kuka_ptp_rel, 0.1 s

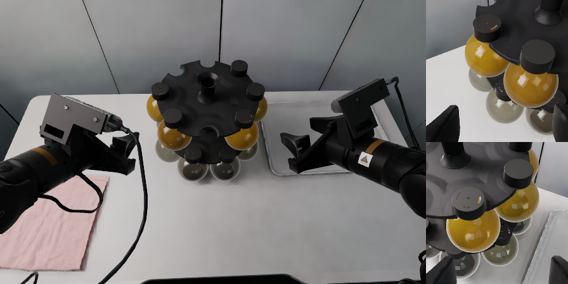R joints 28 58 -44 0 26 -2, 280 -162 291, 73 39 -56, 48 -88 1, 63. L joints -25 54 -41 0 23 1, 280 172 297, 76 -37 -53, -44 -90 -1, 63. Camera 1 16 687, 55 -3 -84, -3 -100 2

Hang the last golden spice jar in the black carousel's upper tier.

R: PTP_REL {A1 -0.06, A2 -0.01, A3 0.04, A4 0.13, A5 -0.03, A6 -0.15}
R: GRIP(64.4)
L: PTP_REL {A1 -0.09, A2 -0.02, A3 0.03, A4 0.21, A5 0.01, A6 -0.32}
L: GRIP(63.8)
